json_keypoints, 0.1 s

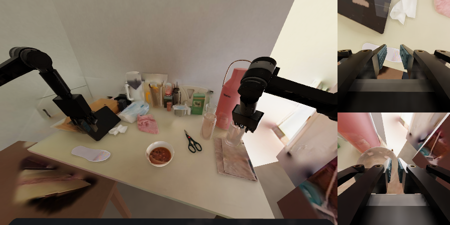R 536 -393 171, 42 -48 -77, -75 -66 1, 13. L 546 420 168, 18 0 -98, 3 -100 0, 30. Base. Camera 103 0 547, 85 1 -53, 0 -100 -1
{"right": {"points": [485.8, -335.1, 263.5, 548.3, -382.2, 171.0, 523.4, -404.0, 171.2]}, "left": {"points": [524.6, 419.2, 285.8, 546.9, 394.7, 167.8, 545.5, 444.6, 167.7]}, "base": [0.0, 0.0, 0.000]}

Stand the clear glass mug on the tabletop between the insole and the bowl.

{"right": {"points": [483.8, -330.7, 265.2, 543.9, -379.6, 172.6, 524.0, -397.3, 172.9]}, "left": {"points": [524.7, 419.3, 285.8, 547.1, 394.3, 167.9, 545.6, 445.1, 167.8]}}
